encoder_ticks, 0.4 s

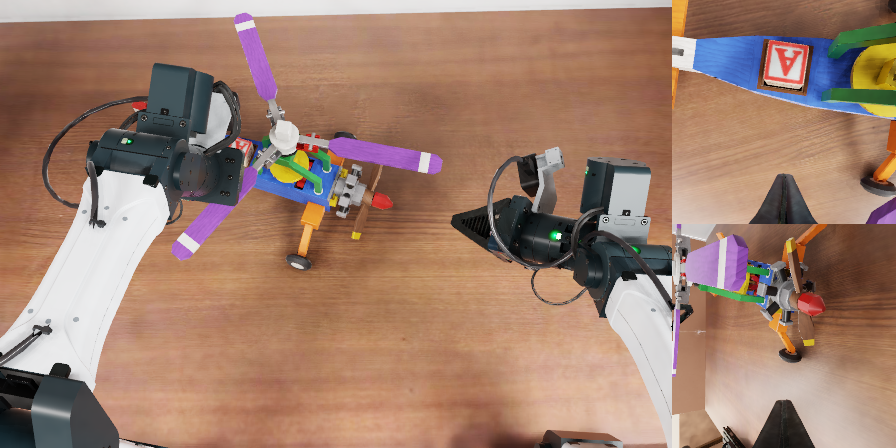R joints -5 75 42 -23 -52 26, 301 -140 173, 42 76 -49, 0 -54 -84, 0. L joints -12 93 76 -50 0 0, 376 170 172, 39 -8 -92, -20 -98 0, 0. Camera 24 20 904, 36 0 -93, -3 -100 -1
1989,2896,2529,1792,1452,2347,0,1910,3101,2916,1485,2042,2048,0

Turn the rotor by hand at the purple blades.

1989,2896,2529,1792,1452,2347,0,1852,3029,2864,1480,2046,2050,0
